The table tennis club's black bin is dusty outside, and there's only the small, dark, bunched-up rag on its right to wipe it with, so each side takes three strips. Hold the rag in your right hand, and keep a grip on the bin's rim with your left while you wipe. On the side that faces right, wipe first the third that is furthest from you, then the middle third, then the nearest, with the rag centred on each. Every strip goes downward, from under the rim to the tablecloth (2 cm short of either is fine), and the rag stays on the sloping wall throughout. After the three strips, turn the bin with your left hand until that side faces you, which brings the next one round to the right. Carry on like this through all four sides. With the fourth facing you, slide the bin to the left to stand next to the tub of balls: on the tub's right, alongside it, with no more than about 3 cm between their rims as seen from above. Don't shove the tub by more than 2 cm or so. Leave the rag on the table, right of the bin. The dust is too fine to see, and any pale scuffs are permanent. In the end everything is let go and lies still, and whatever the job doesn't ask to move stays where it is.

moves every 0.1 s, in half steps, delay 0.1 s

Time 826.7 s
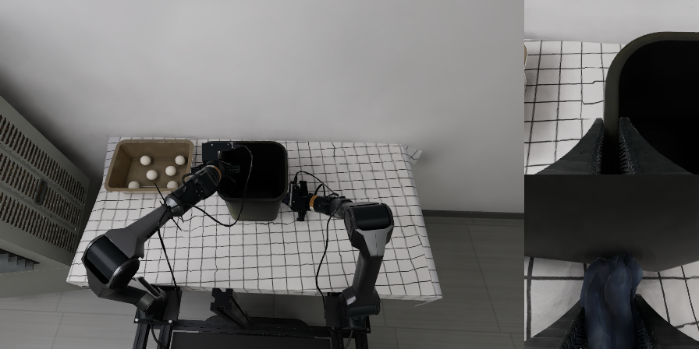C561 R517752368436562546507446584027 L462703377506570571600494498010

R547324438547492514490 L504518494494502504491
R535302432553494515490 L500518496494502504491
R519320433549496512490 L500516496496502504491
R507344440543498510490 L500516496496502504491
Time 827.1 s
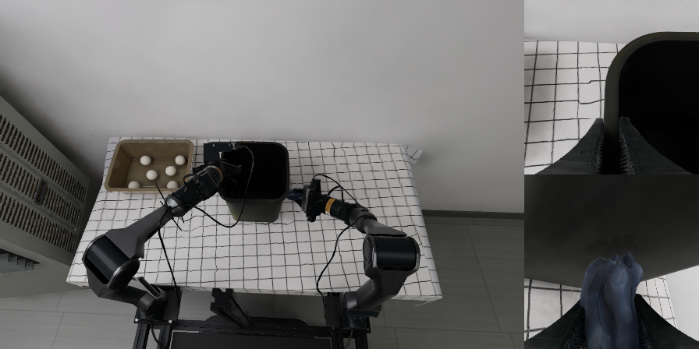C561 R521724359429543556509427567027 L463703377507570571600493497010

R482412463522502505490 L498516496494500504491
R461468482508504502490 L498516496494500504491
R474502495 L498516496496502506491
R484504497 L502516494496502504490
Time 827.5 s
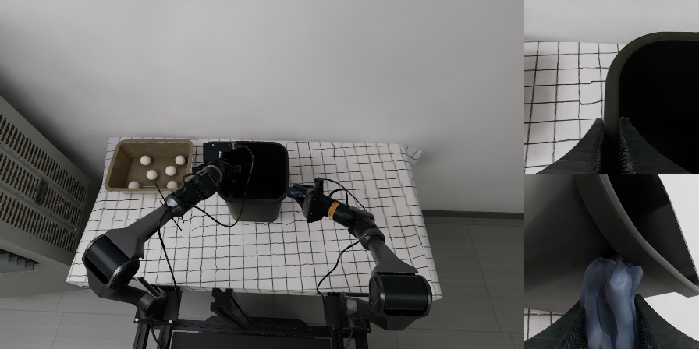C561 R518709354428533562512418557027 L462703377506570571600494497010

R490500492 L508516492494502502490
R492500490 L510516492494502502490
R494500490 L510516492496502504490
R494500490 L510516492496504502490
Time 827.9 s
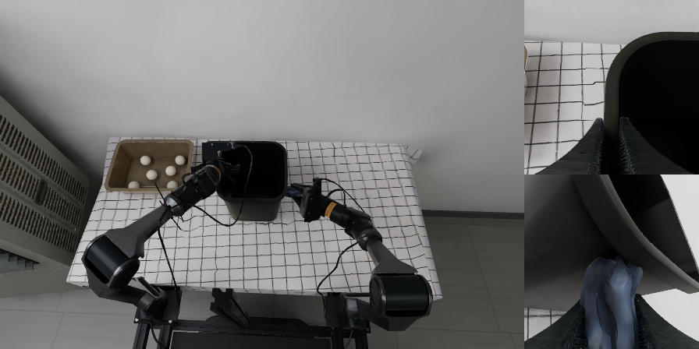C561 R518709355430533563513419557027 L461703377506570572600494498010

R494500490 L510516492494502502490
R494500490 L510516490494502502490
R492518490496496498490 L510516492496502502490
R490536490492496496490 L510516492496502502490
R487572489482496495490 L510516492494502502490
R485606489474496491490 L510516490494504502490
R485632485469496487490 L514516489496504502490
R483638485467496488490 L516516489496506502490
